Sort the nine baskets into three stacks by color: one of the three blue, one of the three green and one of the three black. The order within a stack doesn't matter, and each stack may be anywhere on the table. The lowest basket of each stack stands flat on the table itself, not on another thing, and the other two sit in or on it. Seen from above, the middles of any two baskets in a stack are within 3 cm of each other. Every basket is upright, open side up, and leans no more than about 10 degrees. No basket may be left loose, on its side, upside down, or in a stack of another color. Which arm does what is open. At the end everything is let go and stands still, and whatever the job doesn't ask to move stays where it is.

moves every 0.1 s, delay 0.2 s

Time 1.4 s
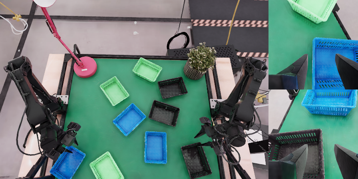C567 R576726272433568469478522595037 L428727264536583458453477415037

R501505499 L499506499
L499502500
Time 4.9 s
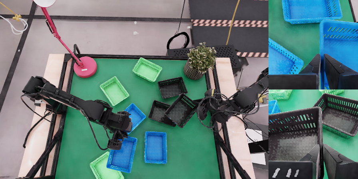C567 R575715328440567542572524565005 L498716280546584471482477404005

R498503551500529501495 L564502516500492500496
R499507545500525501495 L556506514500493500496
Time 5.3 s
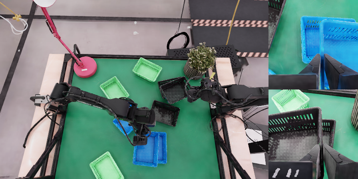C567 R574716348460567563591524532005 L523718286548584476492477403005

R500507509500505500495 L511508503
R500504502 L503504501
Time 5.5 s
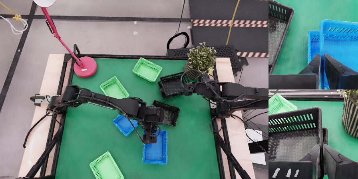C567 R574719353468568566595523523005 L529721288549584477495477403005

hold
hold
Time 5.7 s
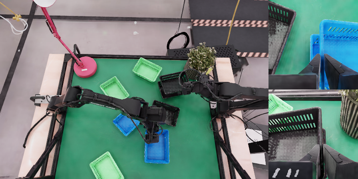C567 R574720353469568566595522522005 L530722288549584477495477403005

hold
hold
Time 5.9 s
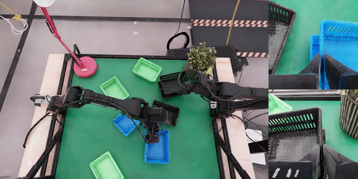C567 R574720353469568566595522522005 L530722288549584477495477403005

hold
R500505499 L500507500
R499512497 L500513500
R500522498 L501521500
R500527498 L500526499
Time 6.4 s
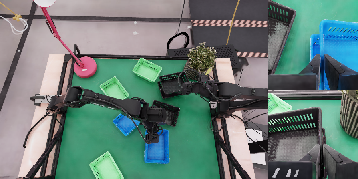C567 R574722353468568566595522522005 L530724288549584477495477403005

R501527500 L500527501
R500523500 L500522500
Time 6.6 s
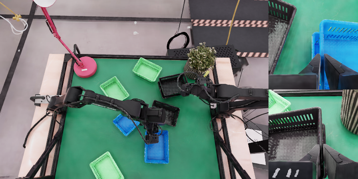C567 R574729352468568566595522522005 L530730288549584477495477403005

R500513500500500500531 L501513499500500500532
R500506500500500500531 L501505500500500500532
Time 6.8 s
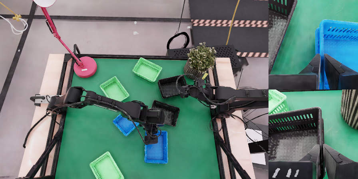C567 R574732352468568566595523522005 L530734288549584477495477403005

R500502500500500500524 L501499500500500500524
R500501500499500500505 L500499501500499500505
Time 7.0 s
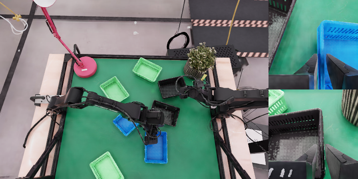C567 R574734352468568566595523522030 L530735288549584477495477403031

hold
hold
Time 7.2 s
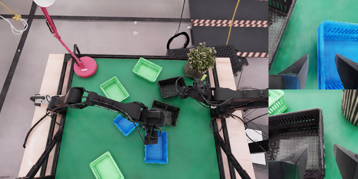C567 R574734352468568566595523522035 L530735288549584478495477403036

hold
hold
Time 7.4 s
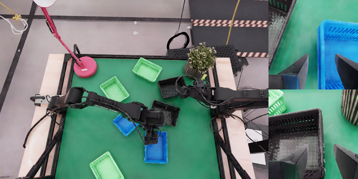C567 R574734352468568566595523522035 L530735288549584478496477403036

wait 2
R500494500 L500494500
R500489500 L500487500
R491481486501493496500 L480478490499496504500
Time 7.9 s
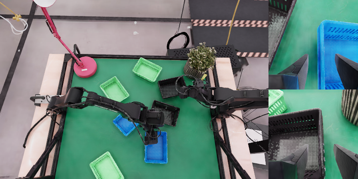C567 R574733352468568566595523522035 L530735288549584478496477403036

R481476473502486493500 L459475480497493508500
R472482461502479489487 L442485473496489511500
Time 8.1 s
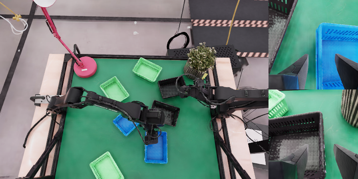C567 R573730351467569565594521526035 L528731287548585479498477403036

R468490456502476488487 L436495472496488513500
R466497452503474487492 L433502470496487513500
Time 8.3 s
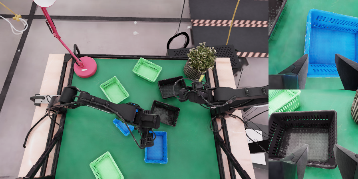C567 R567725343463570561591515538030 L516726282543588479506474404036

R466499452503475487500 L434501469496487513500
R466500452503475487500 L433502470496487513500
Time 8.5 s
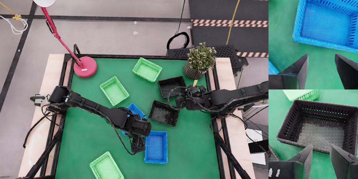C567 R560724334459573555584506555023 L503726276536591481518473405036

R466501453502474486500 L434501471496487513500
R466502453503474486500 L434503471496487513500
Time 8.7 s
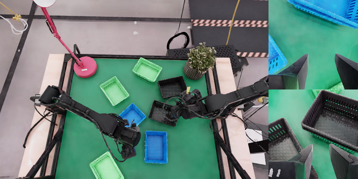C567 R553725324457576549573497568023 L489726270530594482529473408036

R466503453503474487500 L434504470496487513500
R471508459503478489500 L442508474496488512500
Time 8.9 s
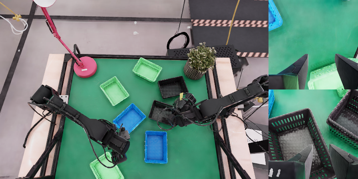C567 R546725315457580542558489581023 L476727264523596482540474412036

R475512465502481490500 L451512478496490510500
R486511481501489494500 L471512487498494506500
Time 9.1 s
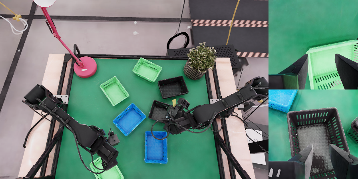C567 R539726306457583536542483589023 L463728259517597482550476417036

R495509492500496498500 L487510494499498503500
R499505499 L498505500
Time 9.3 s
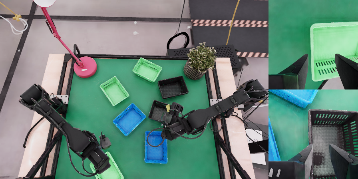C567 R536729301458585533533481592023 L456730256513597481555477420036

R500502500
hold
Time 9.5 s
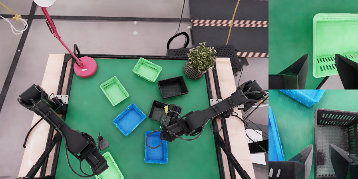C567 R536730301458585532533481593023 L455731256513597481555477420036

hold
hold
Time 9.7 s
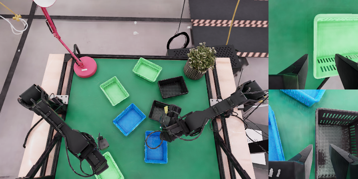C567 R536731301458585532533481593023 L456732256513597481555477420036

R499507500 L500507499
R499515502 L499514499
R499521502 L500520498
R499523502 L500521498
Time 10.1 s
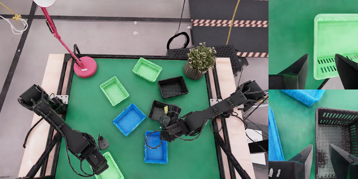C567 R536733301458585533533481592023 L456734256513597481555477420036

R499516502500500499477 L500514499500500500464
R500507501500500499477 L500507500500500500464
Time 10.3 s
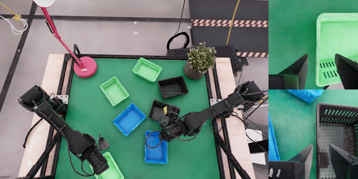C567 R535737302458585533533481592023 L455738256513597481555477420036

R500501500500500500489 L500502500500500500478
R500501500500500500495
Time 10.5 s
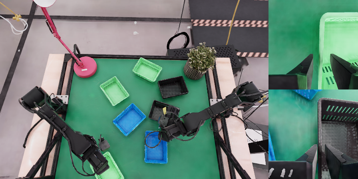C567 R535739302458585533533481592005 L455740255513597481555477419005

R501501500500500500495
R501501500500501500495
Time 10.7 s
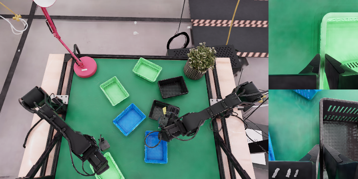C567 R535739302458585533533481592005 L455740255513597481555477420005

hold
hold
hold
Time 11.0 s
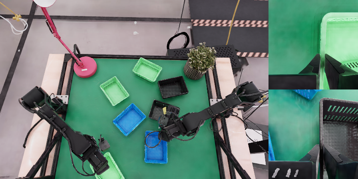C567 R535739302458585533533481592005 L455740255513597481555477420005

hold
R500497500 L500493500
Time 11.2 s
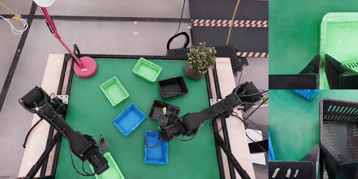C567 R535739302458585533533481592005 L455740255513597481555477420005

R500492501 L500487501
R500480501 L501466508
R500468500 L501450516
